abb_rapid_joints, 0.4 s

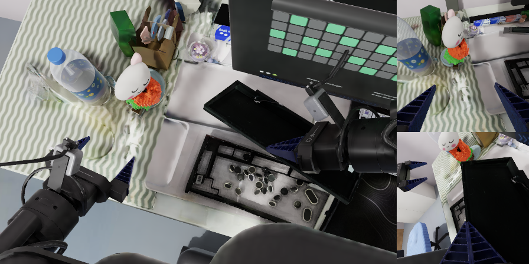R joints -30 -37 31 -98 -92 68 -112, 295 17 135, -9 85 -52, 73 -30 -62, 2. L joints 64 42 5 -139 29 7 85, 208 326 141, 82 -12 -55, -15 -99 -2, 103. Camera 145 38 866, 19 16 -97, 27 -96 -11
T_ROB_R: MoveAbsJ [-30.0,-36.7,31.1,-97.5,-92.3,67.8,-111.9], vmax, fine, tool0;
T_ROB_R: g_MoveTo 2.3;
T_ROB_L: MoveAbsJ [63.7,42.1,5.4,-138.6,28.7,6.9,85.4], vmax, fine, tool0;
T_ROB_L: g_MoveTo 103.4;

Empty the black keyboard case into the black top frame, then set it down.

T_ROB_R: MoveAbsJ [-31.7,-32.7,35.2,-93.3,-83.5,62.1,-126.5], vmax, fine, tool0;
T_ROB_R: g_MoveTo 0.0;
